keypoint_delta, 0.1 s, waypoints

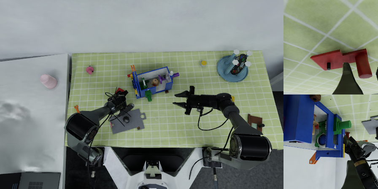R 127 851 266, -83 51 23, -24 3 -97, 33. L -211 970 322, -31 87 39, -79 0 -61, 39. Camera 999, -5 94 33, 100 6 0

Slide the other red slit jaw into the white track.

R500500500501500505498500496 L501500501525500520470500478
